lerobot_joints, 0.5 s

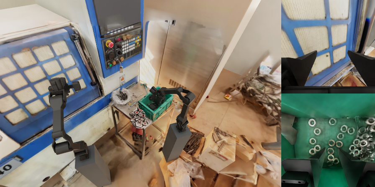R joints 27 92 53 -41 0 -4, 266 -266 33, 15 8 -99, 50 -86 0, 34. L joints 0 67 85 -37 0 0, 357 398 414, 95 -1 -32, -1 -100 1, 86. Camera -464 99 1047, 67 -19 -72, -28 -96 0
{"right_j1.pos": 26.6, "right_j2.pos": 92.2, "right_j3.pos": 53.1, "right_j4.pos": -41.0, "right_j5.pos": -0.5, "right_j6.pos": -3.7, "right_grip.pos": 39, "left_j1.pos": -0.2, "left_j2.pos": 66.6, "left_j3.pos": 84.9, "left_j4.pos": -36.8, "left_j5.pos": 0.3, "left_j6.pos": -0.3, "left_grip.pos": 100}

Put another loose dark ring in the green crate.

{"right_j1.pos": 26.6, "right_j2.pos": 89.7, "right_j3.pos": 56.0, "right_j4.pos": -45.9, "right_j5.pos": -0.8, "right_j6.pos": -4.1, "right_grip.pos": 40, "left_j1.pos": -0.2, "left_j2.pos": 66.6, "left_j3.pos": 84.9, "left_j4.pos": -36.8, "left_j5.pos": 0.3, "left_j6.pos": -0.3, "left_grip.pos": 100}
